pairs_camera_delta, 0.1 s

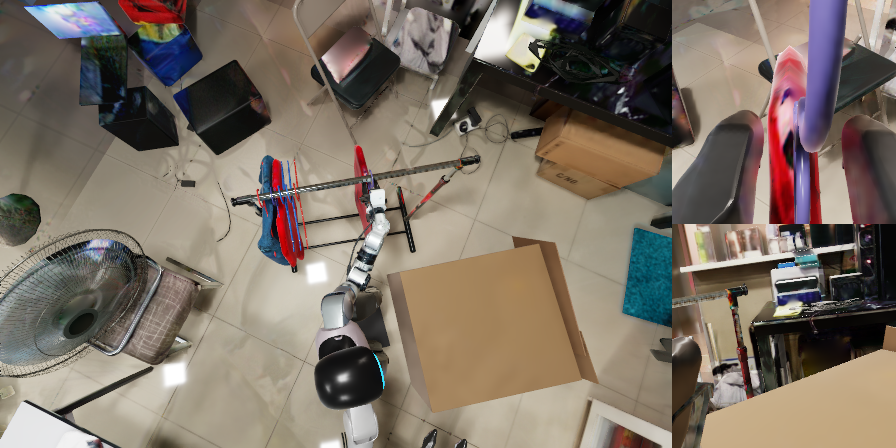R 315 593 901, 40 -91 -10, 92 39 7, 75. L 117 -142 1129, -17 -90 39, 99 -16 5, 28. Camera 1222, 0 -18 -98

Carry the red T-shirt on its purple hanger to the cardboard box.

R: position x=+0 y=+0 z=+0 rotation rx=+0.1 ry=+0.0 rz=+0.0 | L: position x=-3 y=-2 z=+2 rotation rx=+0.0 ry=+0.6 rz=-0.1 grip=-28
